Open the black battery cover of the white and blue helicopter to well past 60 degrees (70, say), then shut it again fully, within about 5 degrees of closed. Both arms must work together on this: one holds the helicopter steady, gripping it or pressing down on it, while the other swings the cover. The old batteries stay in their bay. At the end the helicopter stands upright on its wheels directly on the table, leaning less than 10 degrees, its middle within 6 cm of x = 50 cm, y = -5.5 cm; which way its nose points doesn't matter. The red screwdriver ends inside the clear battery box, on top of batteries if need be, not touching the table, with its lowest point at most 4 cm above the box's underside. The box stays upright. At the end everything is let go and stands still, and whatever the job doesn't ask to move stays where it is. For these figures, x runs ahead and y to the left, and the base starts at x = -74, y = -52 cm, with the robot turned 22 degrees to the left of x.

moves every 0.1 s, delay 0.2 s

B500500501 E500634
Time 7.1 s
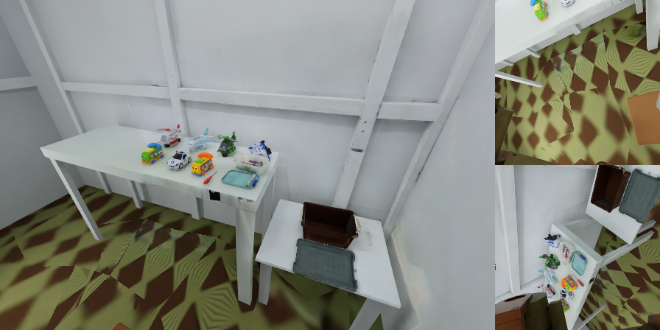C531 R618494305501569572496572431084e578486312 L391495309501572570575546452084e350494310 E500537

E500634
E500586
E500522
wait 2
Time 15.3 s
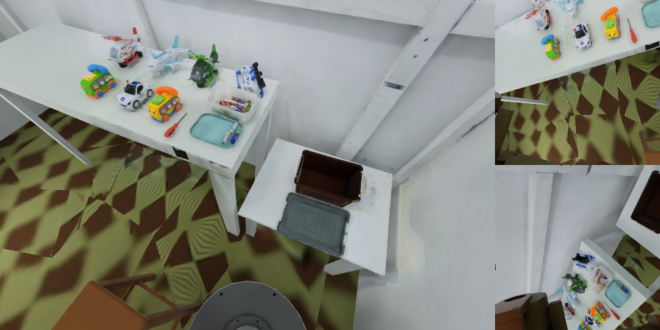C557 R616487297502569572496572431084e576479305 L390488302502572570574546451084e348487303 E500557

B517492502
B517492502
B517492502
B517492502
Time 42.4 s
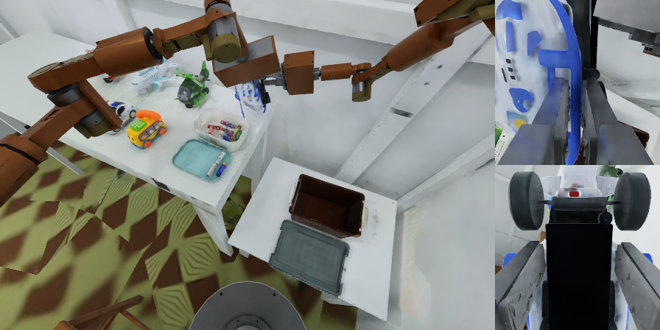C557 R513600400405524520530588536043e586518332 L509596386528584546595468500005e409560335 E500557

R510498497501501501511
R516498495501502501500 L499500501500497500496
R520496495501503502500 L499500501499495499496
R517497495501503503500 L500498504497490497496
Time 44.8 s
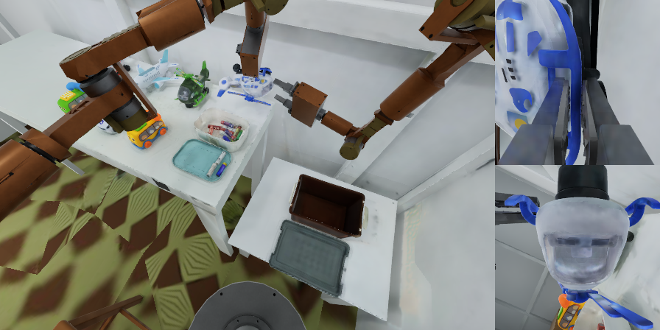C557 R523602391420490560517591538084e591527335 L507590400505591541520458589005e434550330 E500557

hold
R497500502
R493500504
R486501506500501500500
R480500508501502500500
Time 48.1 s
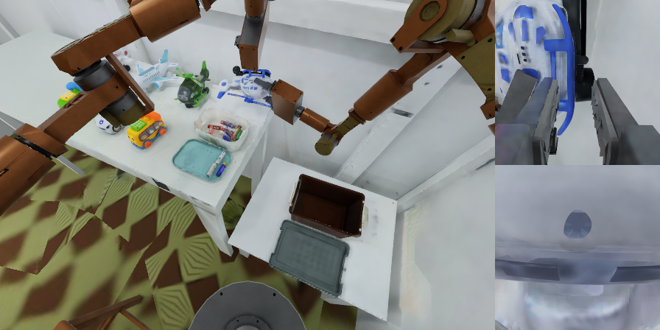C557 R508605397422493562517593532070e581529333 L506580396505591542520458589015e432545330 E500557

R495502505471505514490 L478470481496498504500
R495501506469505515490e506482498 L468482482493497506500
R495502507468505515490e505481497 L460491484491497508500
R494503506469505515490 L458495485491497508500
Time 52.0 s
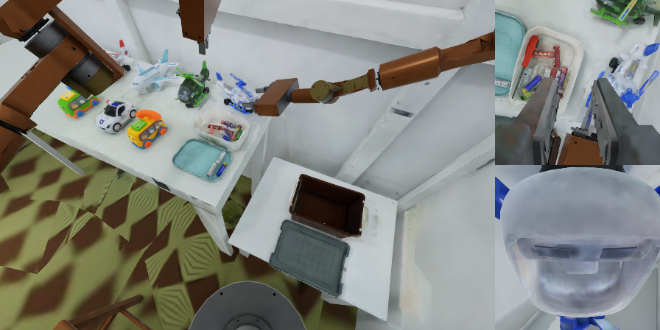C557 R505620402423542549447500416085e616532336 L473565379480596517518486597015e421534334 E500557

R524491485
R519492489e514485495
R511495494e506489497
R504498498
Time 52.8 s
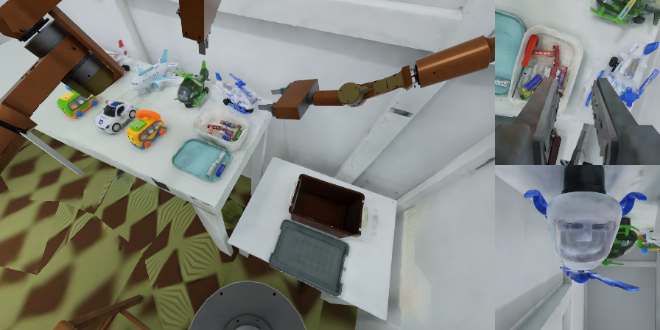C557 R516616395423542549446500416085e625525334 L473565379480596517518486597015e420534334 E500557

hold
hold
hold
hold
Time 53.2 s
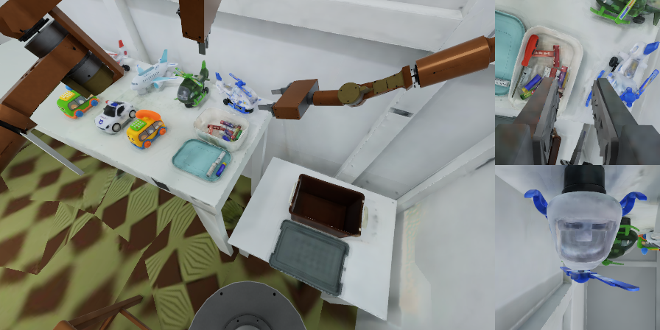C557 R516616395423542549446500416085e625525334 L473565379480596517518486597015e420534334 E500557

hold
hold
hold
hold
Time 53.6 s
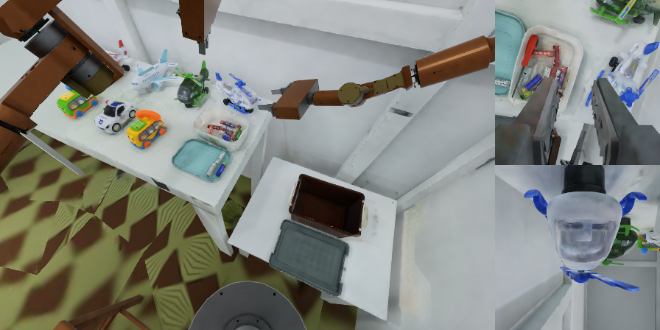C557 R516616395423542549446500416085e625525334 L473565379480596517518486597015e420534334 E500557

hold
hold
hold
hold
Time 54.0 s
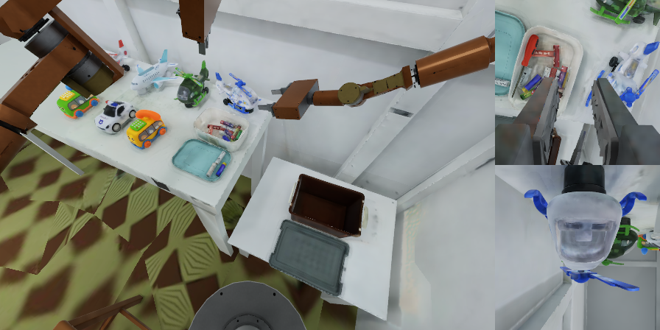C557 R516616395423542549446500416085e625525334 L473565379480596517518486597015e420534334 E500557

done
